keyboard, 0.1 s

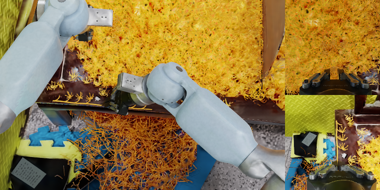R -111 1276 362, -57 82 5, 9 0 100, 4. L -140 1159 552, 7 94 34, -5 34 -94, 19. Camera 1286, 0 96 29, 100 0 0

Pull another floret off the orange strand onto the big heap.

R> x4 L> d5 f3 w8 i1 l1 x19
